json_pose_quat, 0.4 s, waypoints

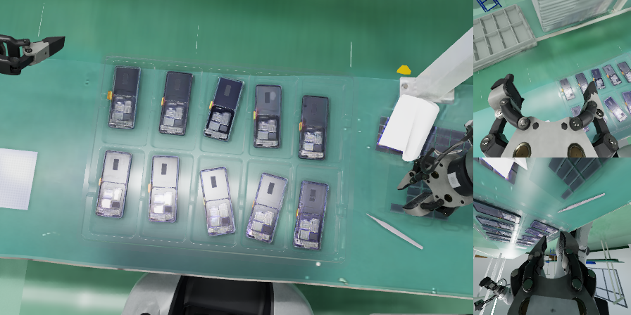R 335 -261 115, -20 33 -92, -78 -62 -5, 24. L 458 349 285, 80 -20 -56, -26 -97 -3, 121. Camera 234 11 847, 15 3 -99, 17 -98 0
{"right": {"position": [0.335, -0.261, 0.115], "rotation": [0.108, -0.885, 0.421, 0.166], "gripper": 0.024}, "left": {"position": [0.458, 0.349, 0.285], "rotation": [0.050, 0.874, -0.122, 0.467], "gripper": 0.121}}

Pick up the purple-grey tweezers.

{"right": {"position": [0.301, -0.278, 0.077], "rotation": [0.018, -0.761, 0.636, 0.125]}}
